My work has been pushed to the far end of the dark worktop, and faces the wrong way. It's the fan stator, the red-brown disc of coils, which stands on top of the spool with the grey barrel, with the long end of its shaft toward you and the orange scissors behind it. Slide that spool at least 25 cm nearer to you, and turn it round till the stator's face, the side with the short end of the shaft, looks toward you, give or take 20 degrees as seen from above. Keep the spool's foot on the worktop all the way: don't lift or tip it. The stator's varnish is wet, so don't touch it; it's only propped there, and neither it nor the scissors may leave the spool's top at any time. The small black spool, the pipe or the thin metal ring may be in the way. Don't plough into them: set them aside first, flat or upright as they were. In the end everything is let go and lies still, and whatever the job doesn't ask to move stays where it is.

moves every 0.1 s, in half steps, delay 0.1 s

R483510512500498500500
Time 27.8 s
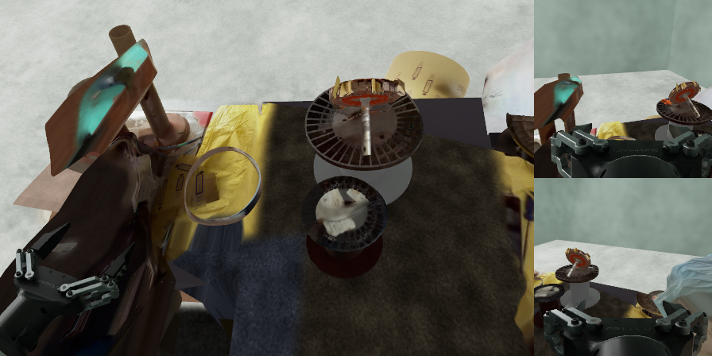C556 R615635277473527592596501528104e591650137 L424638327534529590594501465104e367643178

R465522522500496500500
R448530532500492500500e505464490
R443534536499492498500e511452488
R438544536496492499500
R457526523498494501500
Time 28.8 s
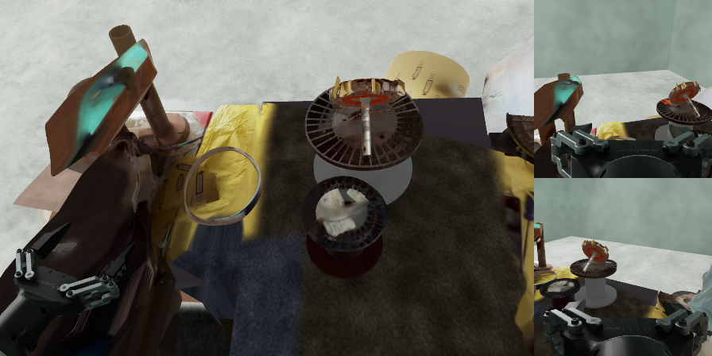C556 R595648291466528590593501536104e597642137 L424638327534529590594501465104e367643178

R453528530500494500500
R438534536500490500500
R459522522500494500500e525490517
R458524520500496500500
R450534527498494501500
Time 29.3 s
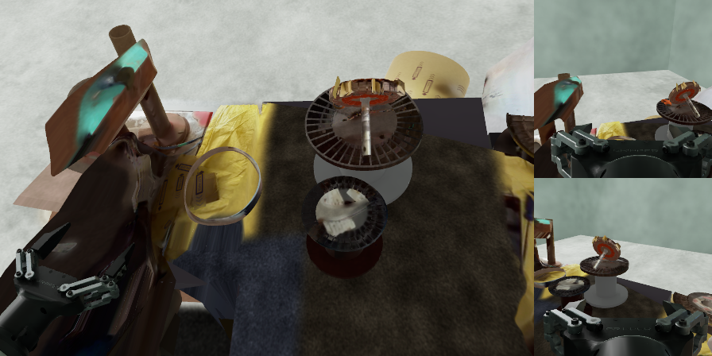C556 R585654297462528588592501540104e603641142 L424638327534529590594501465104e367643178

R435538532498492501500
R460522520
R458522518500494500500
R452530527
R438538529500494500500
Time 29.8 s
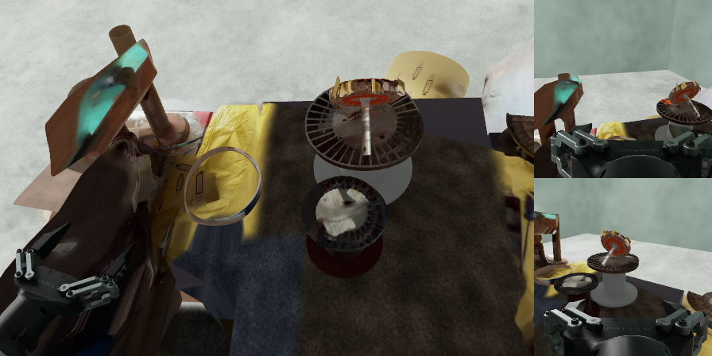C556 R574662304459529586590501543104e610639148 L424638327534529590594501465104e367643178

R457524517
R460524518
R452530527500496500500
R435538526500492500500
R461526517
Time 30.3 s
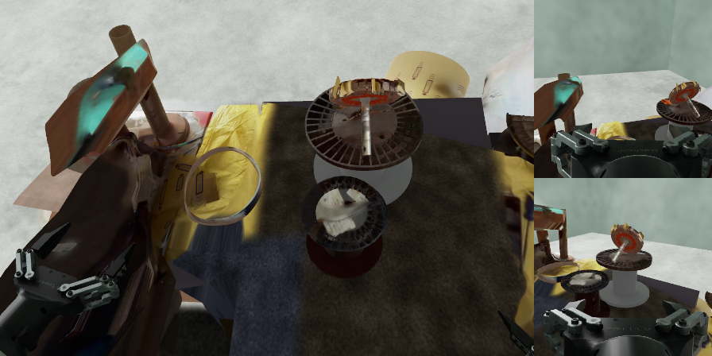C556 R562669310456528585589501546104e619637159 L424638327534529590594501465104e367643178

R463530517
R455534524
R440542522
R460528513
R461530511
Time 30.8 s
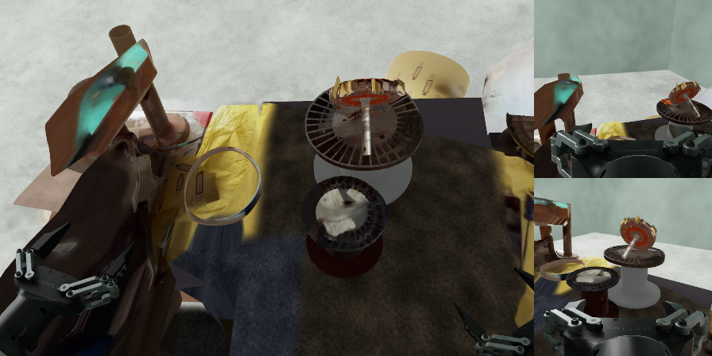C556 R551677316455528585588501547104e629631178 L424638327534529590594501465104e367643178

R456536519
R441546520
R463534510
R465538508
R458544514500502500500
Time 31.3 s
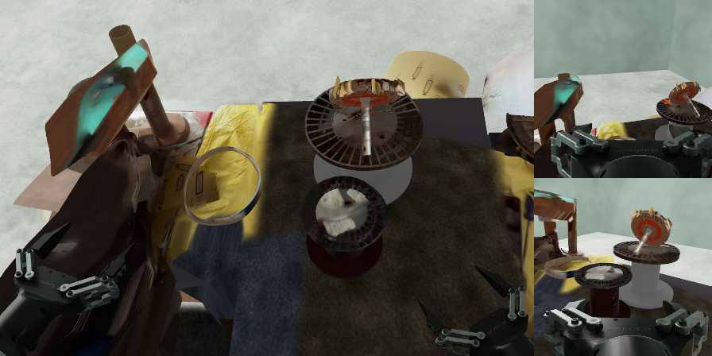C556 R541684320455527585588501547104e634617208 L424638327534529590594501465104e367643178

R439554514e466480676
R460540505
R464534512500500500500
R457538523
R441546526500500500500e463552591
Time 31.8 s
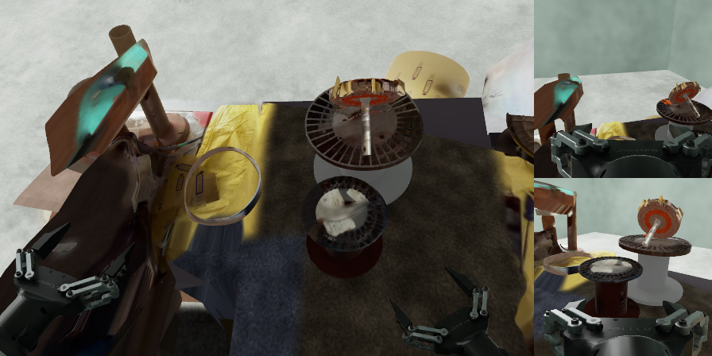C556 R530693324456527586589501546104e628613239 L424638327534529590594501465104e367643178

R465530516e484548539
R472526522
R468526532
R465526533503502501500
R475522525e480538528
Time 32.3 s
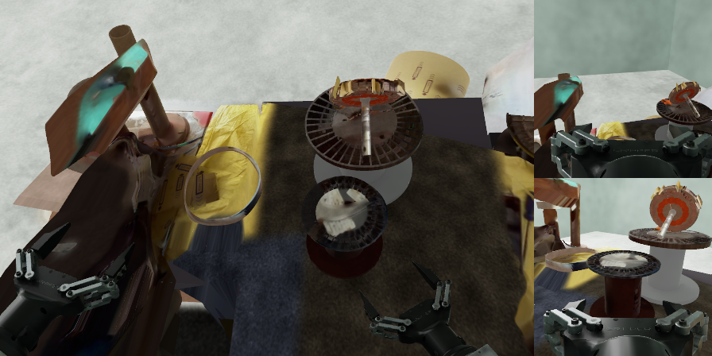C556 R520700331456527586589501545104e621621254 L424638327534529590594501465104e367643178

R479520520e488532515
R486514520
R489510516
R492508513
R491506511
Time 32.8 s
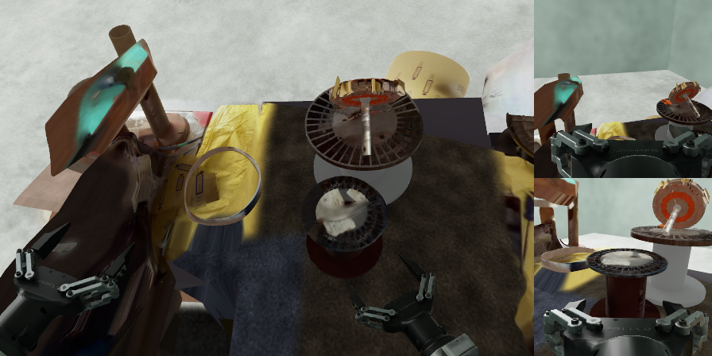C556 R516704335457526586590501544104e617627260 L424638327534529590594501465104e367643178

R493506511
R493504511
R494506508
R492504509
R496506506
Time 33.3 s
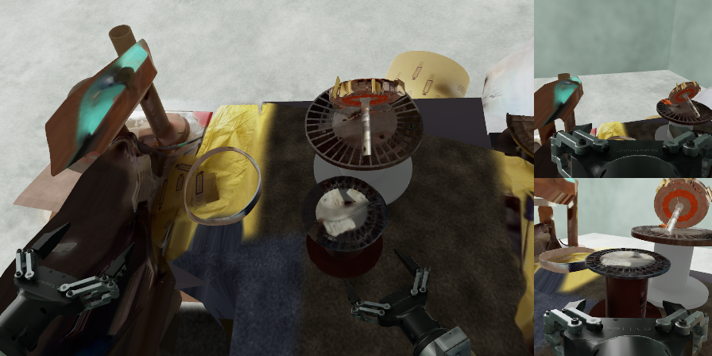C556 R514705338457526586590501544104e615628262 L424638327534529590594501465104e367643178

R497502503
hold
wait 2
R492508515
R489514531
R484518552
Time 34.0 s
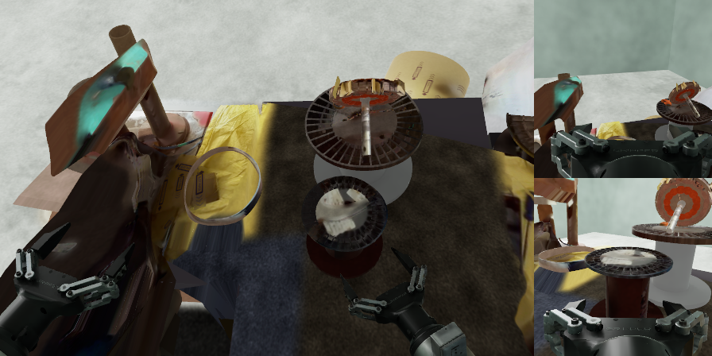C556 R513706340457526586589501545104e614628264 L424638327534529590594501465104e367643178

R479522564
R482516554
R486514547
R484514541
R484510539
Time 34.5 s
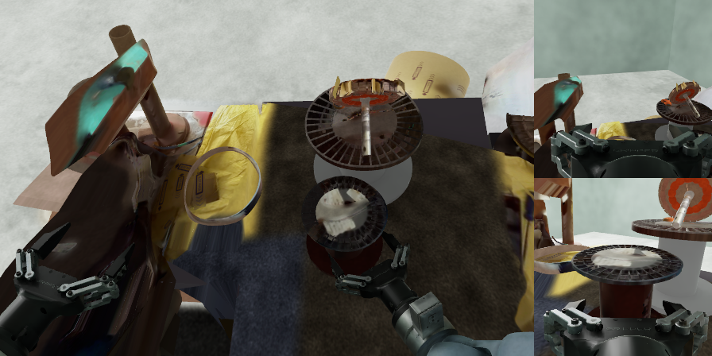C556 R508710353457526586589501545104e607631270 L424638327534529590594501465104e367643178

R487510532
R491508524
R491508518
R494506515
R494506513
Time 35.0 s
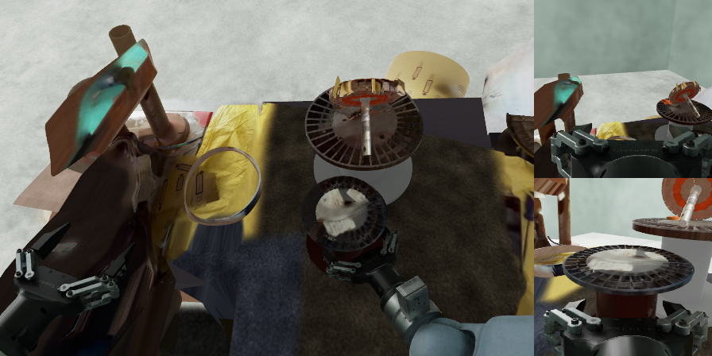C556 R505712359457526586589501545104e603633274 L424638327534529590594501465104e367643178

R496504512
R495504510
R497504509
R497506509
R496504508e491494510
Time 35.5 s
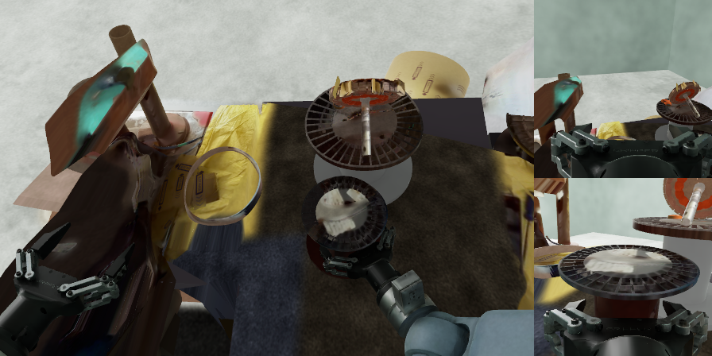C556 R504713362457526586589501545104e601634275 L424638327534529590594501465104e367643178

R499502503e492492507
hold
hold
hold
hold
R503500501500500500460
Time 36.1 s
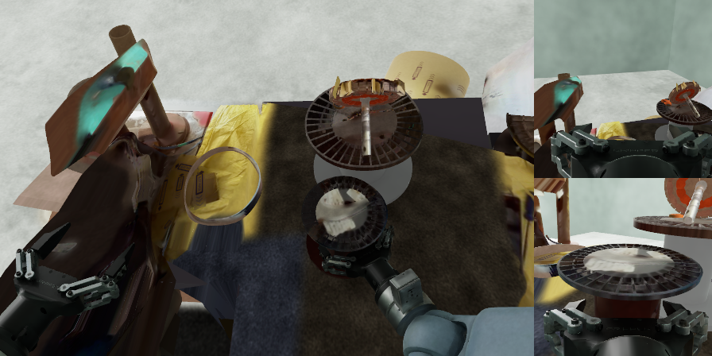C556 R503713362457526586589501545104e600633276 L424638327534529590594501465104e367643178

R503500501500500500460
R503500501500500500460
R503500501500500500460
R501490496500500500460
R499482492500500500460
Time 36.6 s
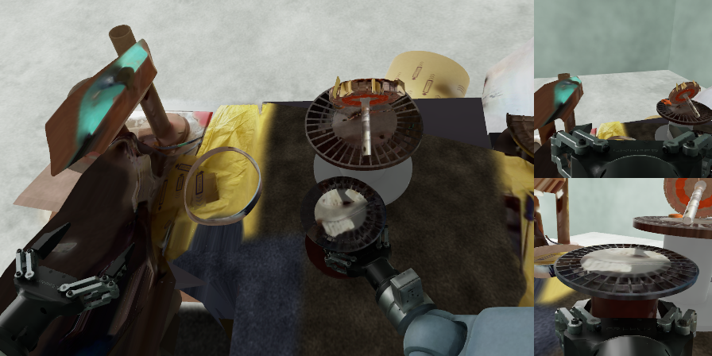C556 R504713362457526586589501545088e600633276 L424638327534529590594501465104e367643178

R498472475
R498468463
R525474460500504500490
R550480466500508500490
R539486483501506502490
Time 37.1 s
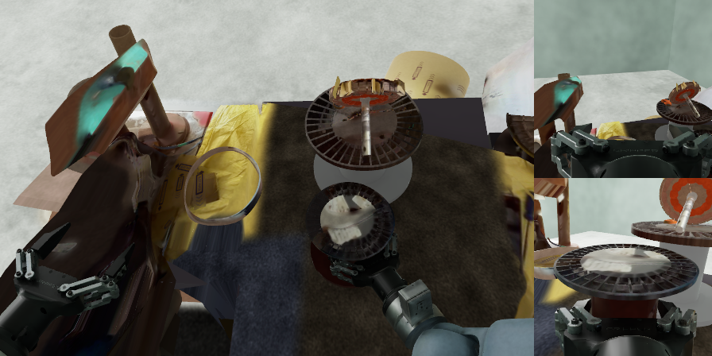C556 R508709356459527587591500542088e605630272 L424638327534529590594501465104e367643178

R536488488501506502490
R551486489503508501490
R566490488503510501490e542500456
R564490495501508502490e542500454
R566494501501508502490
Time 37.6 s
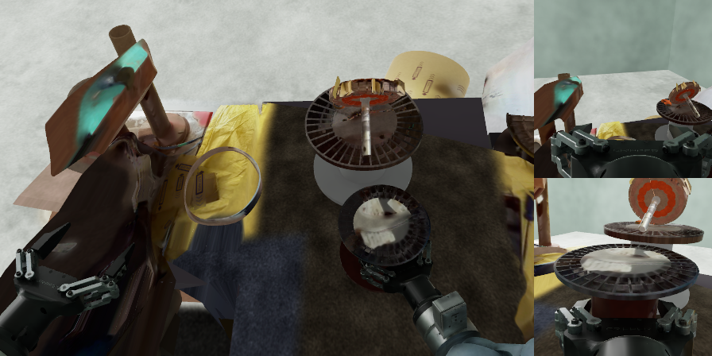C556 R523707353466527590594500535088e613628264 L424638327534529590594501465104e367643178

R563492504501508502490
R561490513503508501490
R565490523503510501490
R565492524502510499490
R563492531502510499490
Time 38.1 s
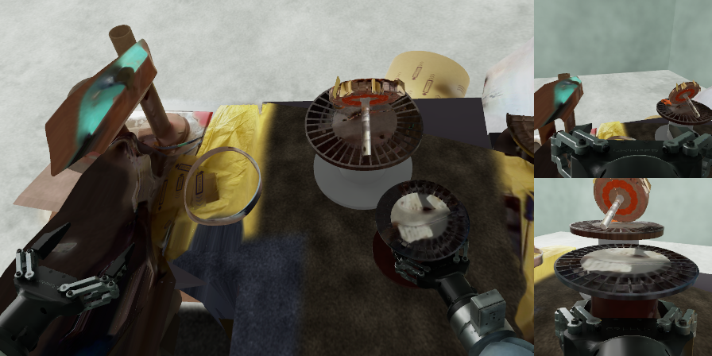C556 R539707355473527592596501528088e619627256 L424638327534529590594501465104e367643178

R562492540502510499490e514502478
R559492543503508501490e513504481
R556494549503510501490
R552498554502510499490
R544494555502508499490
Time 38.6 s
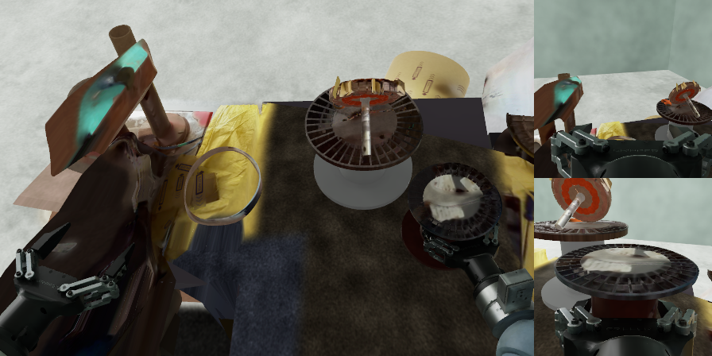C556 R554708364481527594598501519088e622627253 L424638327534529590594501465104e367643178

R536498556502508499490
R530502551503508501490
R522502545503506501490
R520502535
R514498529502504499490
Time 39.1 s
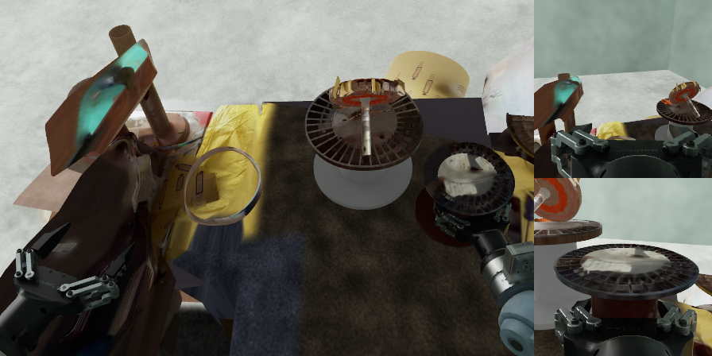C556 R562709375487527595599501513088e619628256 L424638327534529590594501465104e367643178

R508506518
R501510510
R502512506
R500508506
R499506504
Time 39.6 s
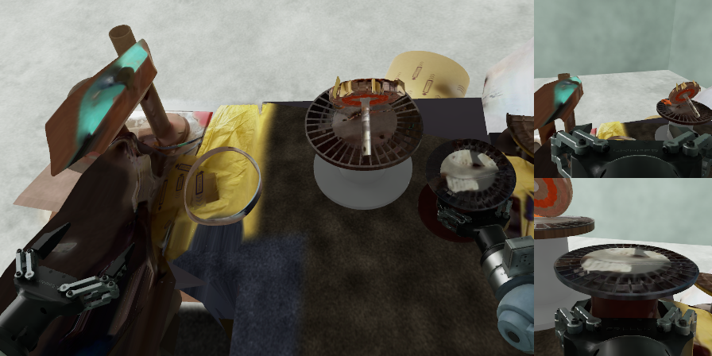C556 R564712378489527596599500512088e618630258 L424638327534529590594501465104e367643178

R497506505
R497506505
R497504505
R499504503
R498504501
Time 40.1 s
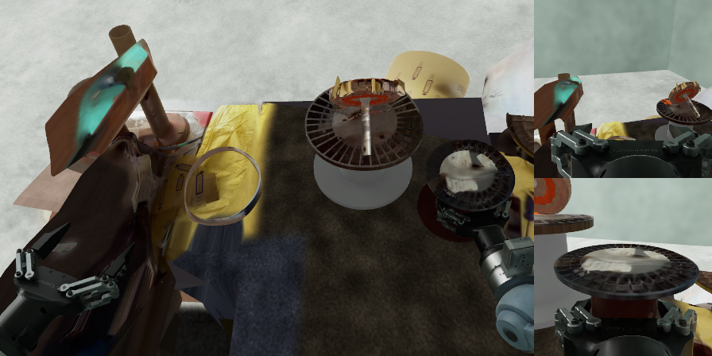C556 R565713379489526596599501512088e617631259 L424638327534529590594501465104e367643178

hold
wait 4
R499502498498500501516
R499502498498500501516
R501500496500500500514
R500496494500500500506
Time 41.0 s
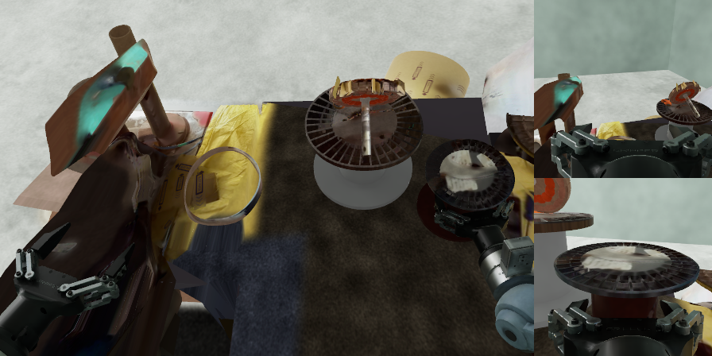C556 R564714379489526596599501512100e617631259 L424638327534529590594501465104e367643178

R506492473
R508484455
R507478439
R502474432
R504474429
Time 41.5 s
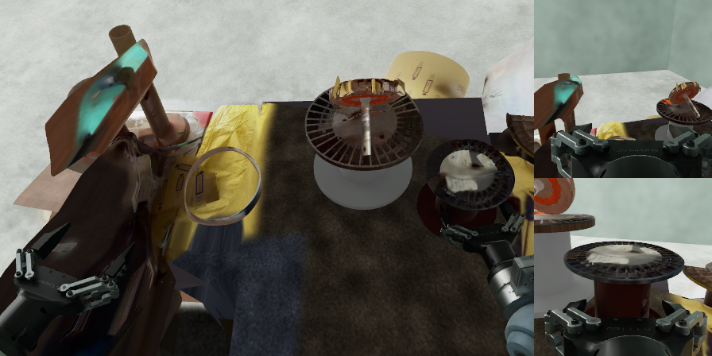C556 R566712369489527596599500511102e621629253 L424638327534529590594501465104e367643178

R501482458
R501482458
R504474444
R509476427
R500482456
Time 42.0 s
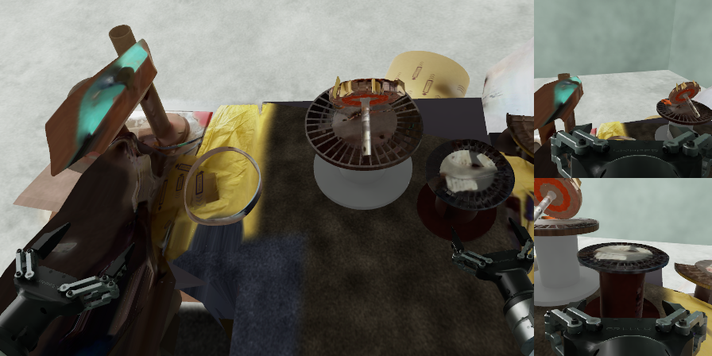C556 R568708355489527596599500512102e627626243 L424638327534529590594501465104e367643178

R477478468506498492500
R458466468510494480500
R461480471504494486500
R453480493507496483500
R439476508512494473500
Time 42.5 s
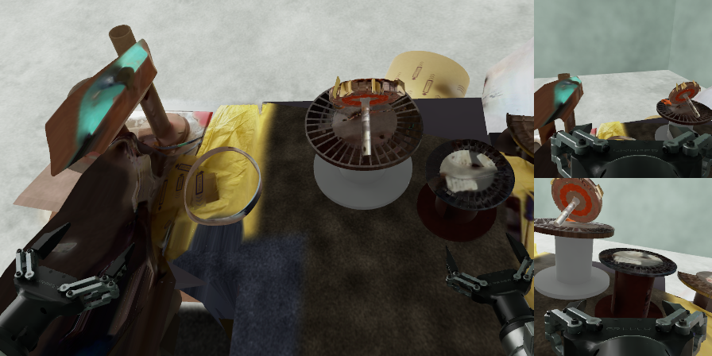C556 R562703347489524597598489514102e628624241 L424638327534529590594501465104e367643178

R442482505509492482500
R451484504506494481500
R441482507510496473500
R443482506508494480500
R448486509508496480500
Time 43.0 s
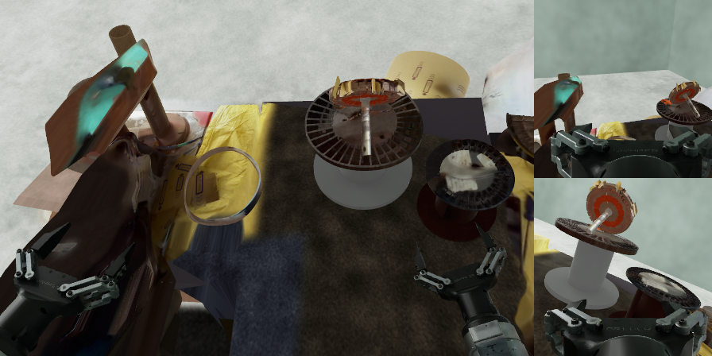C556 R548699348489518598593467517102e621626254 L424638327534529590594501465104e367643178

R443480513510496473500e455502560
R447482512508494480500
R453482518509496478500
R447484524511498471500
R451484518508496480500
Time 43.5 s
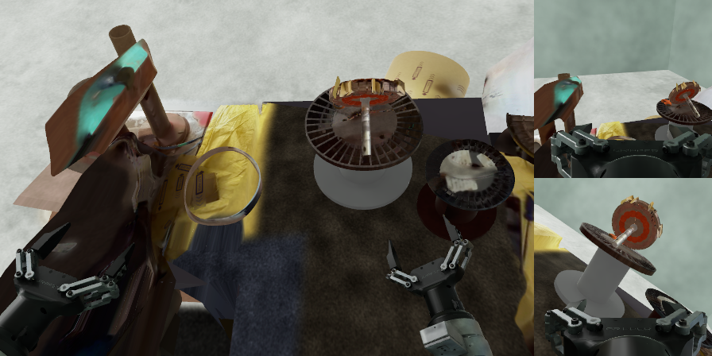C556 R535696351489514598583447517102e611627266 L424638327534529590594501465104e367643178

R456488521506498479500e469512527
R451486529509500472500e459516535
R451484525508498480500
R456490527508498478500
R451490536509498472500
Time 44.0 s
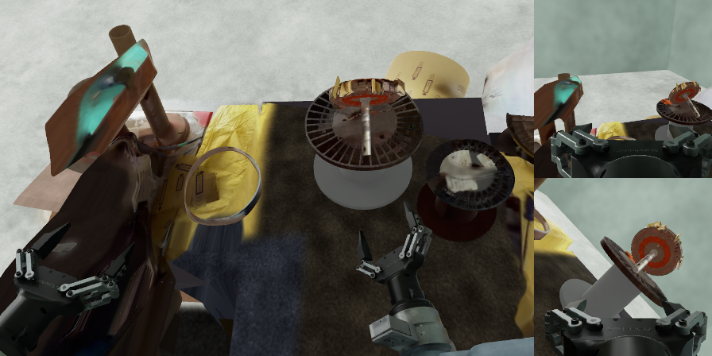C556 R522694356488511599570430516102e601630276 L424638327534529590594501465104e367643178

R455484530508498478500e464512525
R460484532508500478500e467514520
R448490534508500474500
R453488529508500480500
R458486531509500478500
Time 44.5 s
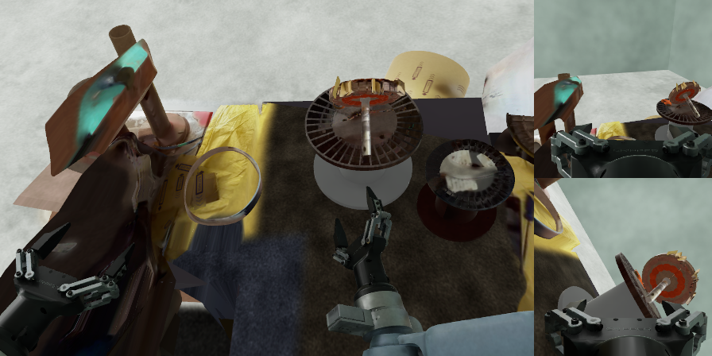C556 R509692363488507599552415512102e589632283 L424638327534529590594501465104e367643178

R451488536509500472500
R457486529508498478500
R460484530508500478500
R456488534508502474500
R453486530509500478500
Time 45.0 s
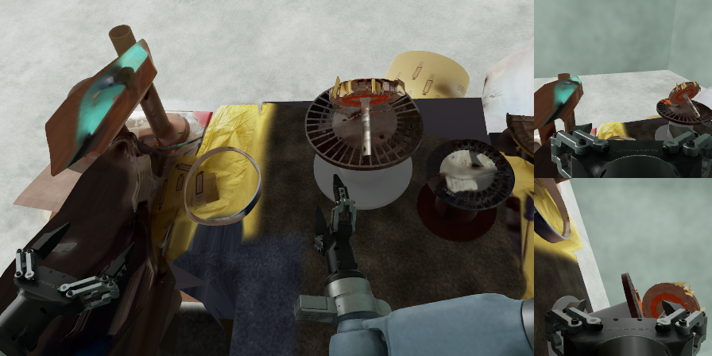C556 R497691370489504599533406507102e577631289 L424638327534529590594501465104e367643178

R480488536506500485500
R498490537503500491500
R504488537504502492500
R501490529504500494500
R499492523e483482506
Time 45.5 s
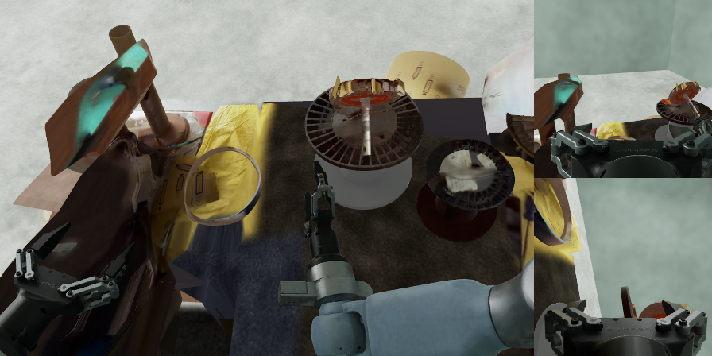C556 R492690377489502599522403504102e569630291 L424638327534529590594501465104e367643178

R502492518503500497500e485482505
R499490517
R503492516501502497500
R501492516501502497500
R501492515501500496500
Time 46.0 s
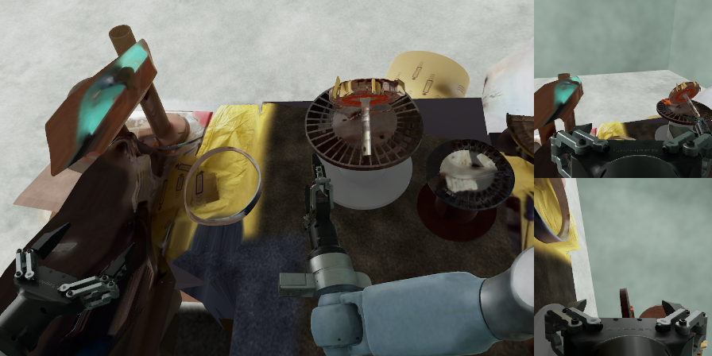C556 R492689380489501599520402503102e566628292 L424638327534529590594501465104e367643178

R502492512
R503492508
R499494504
R499492504
R501494504
R501494504
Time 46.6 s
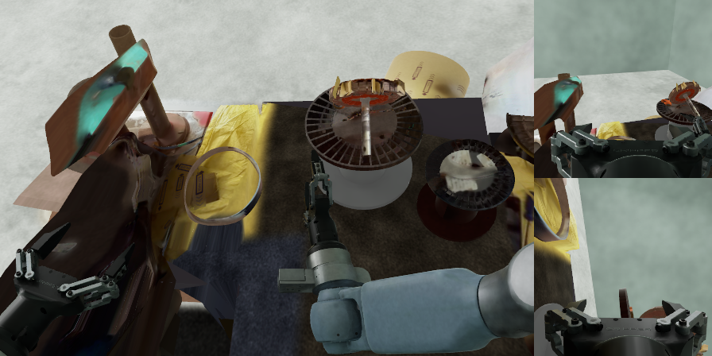C556 R492689382488501599518402503102e566627292 L424638327534529590594501465104e367643178

hold
hold
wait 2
R515500527502500499460
R529502554502500499460
R532500551502502499460
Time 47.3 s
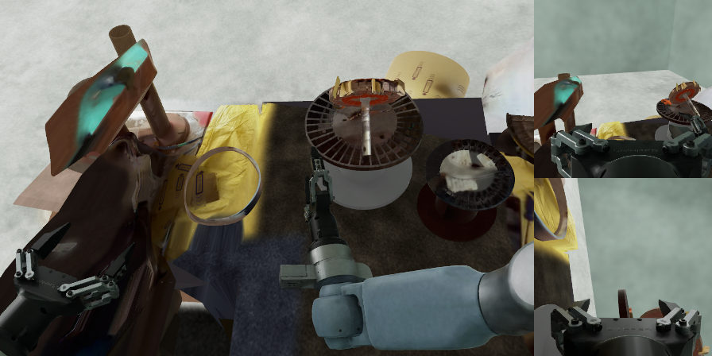C556 R493689385488501599518402503084e566626292 L424638327534529590594501465104e367643178

R526496540502502499460
R520500535500500500460
R515500525500500500460
R508498510500502500465
R500500500500500500478
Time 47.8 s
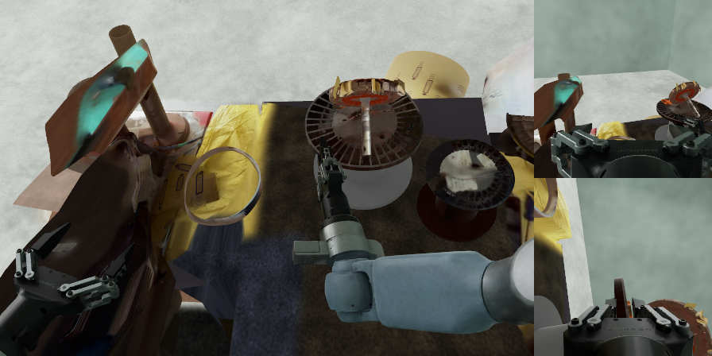C556 R498689394489501599518402503018e566625292 L424638327534529590594501465104e367643178

R500494500503500501486
R500494500503500501485
R500494500503500501485
R498494494
R494494489
R491496480500496500490
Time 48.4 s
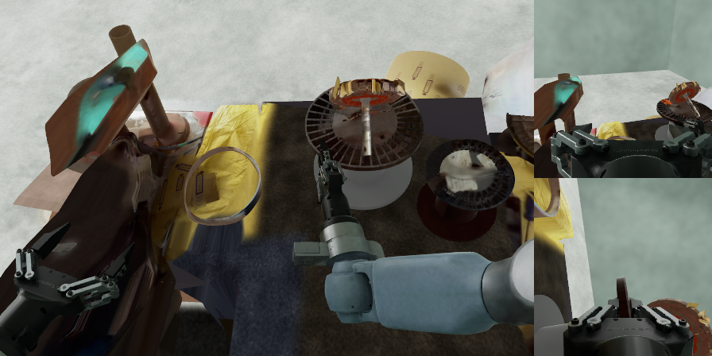C556 R499689393489501599518402503015e566625292 L424638327534529590594501465104e367643178

R485496473500492500490
R477496461501490502490e518502496
R470496455501490502490e518504496
R463496445501488502490
R458496438501484502490
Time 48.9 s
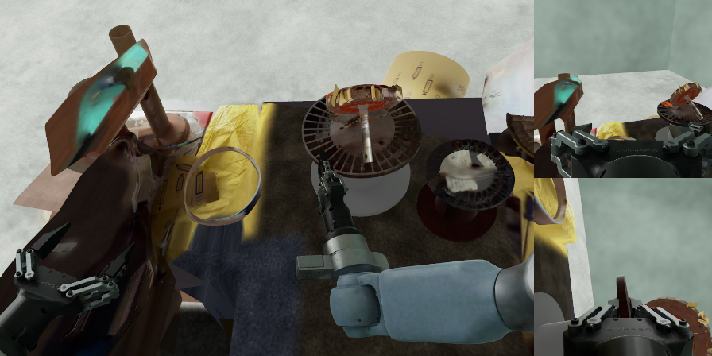C556 R497689387485501599517402503015e569625292 L424638327534529590594501465104e367643178

R459496434501484502490
R461496433501484502490
R461496435500484500490
R463496432498484501490e521504493
R464496432499484503490e523506492
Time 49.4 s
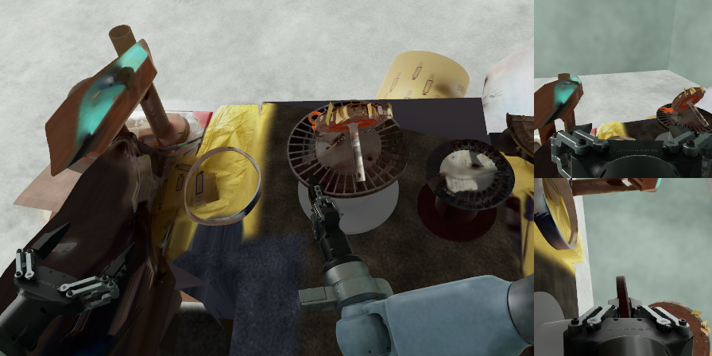C556 R492689373474500597517401505015e572624291 L424638327534529590594501465104e367643178

R464496432499484503490
R464496432501484502490
R468496435501486502490
R475496451501490502490
R478496461501490502490e515508495
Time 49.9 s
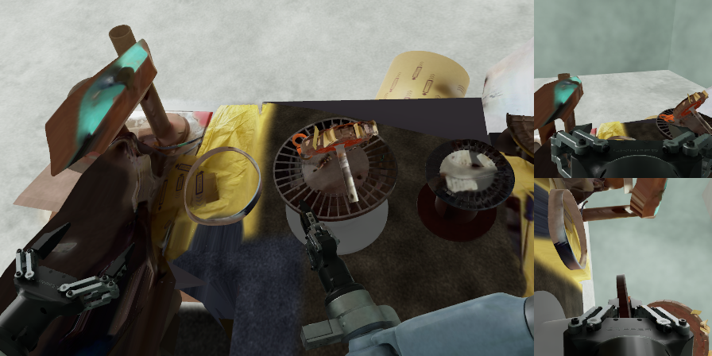C556 R487689360465500594516402506015e576624289 L424638327534529590594501465104e367643178

R481496462501490502490e517508494
R479496463499492503490
R478496467499492503490
R479496469501492502490
R482496472501492502490
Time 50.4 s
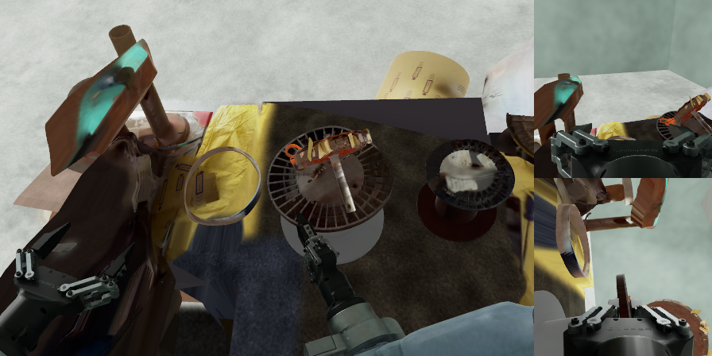C556 R485689354461500592516402507015e578625289 L424638327534529590594501465104e367643178

R483496474498494501490
R483496476498494501490
R484496478501494502490e508508497
R484496478501494502490e509510497
R485496480
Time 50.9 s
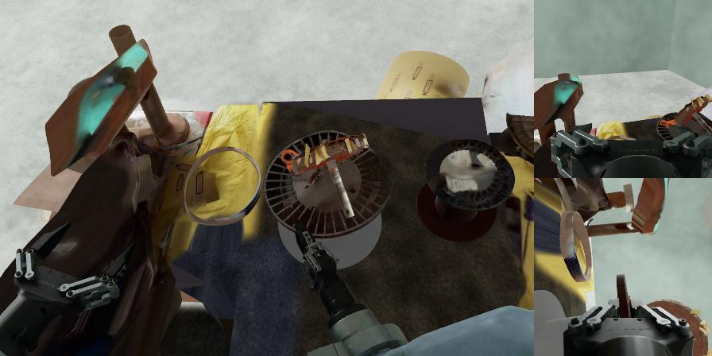C556 R485689351459500591516401507015e579625288 L424638327534529590594501465104e367643178

R484496484
R485496488
R485496488
R485496488
R485496488
R488496489
R488496489
R488496489
R489496491
R489496491
R486496484501494502490
R485496473501492502490
R480496460499490503490
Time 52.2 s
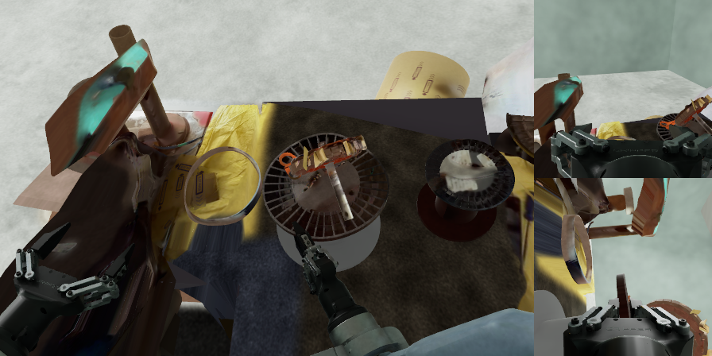C556 R484689349458500591516401507015e580626288 L424638327534529590594501465104e367643178

R480496452499490503490
R478496442500486500490
R478496434500484500490
R478496429499484503490e518508492
R480496427499484503490e522512490
